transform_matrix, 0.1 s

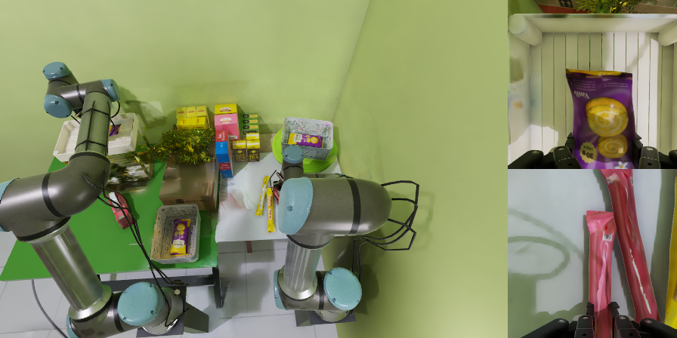R 457 -211 25, 6 0 -100, -1 100 0, 18. L 677 579 259, 0 1 -100, -100 -9 0, 57. Camera -135 -48 1098, 56 -1 -83, -6 -100 -2
right matrix: -0.998 -0.009 0.064 0.457 -0.009 1.000 0.000 -0.211 -0.064 0.000 -0.998 0.025; gripper: 0.018
left matrix: 0.093 -0.996 0.004 0.677 -0.996 -0.093 0.006 0.579 -0.006 -0.005 -1.000 0.259; gripper: 0.057

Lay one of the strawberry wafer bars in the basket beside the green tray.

right matrix: -0.998 -0.008 0.067 0.439 -0.008 1.000 0.001 -0.216 -0.067 0.001 -0.998 0.033
left matrix: 0.095 -0.996 0.002 0.676 -0.996 -0.095 0.006 0.579 -0.005 -0.003 -1.000 0.249
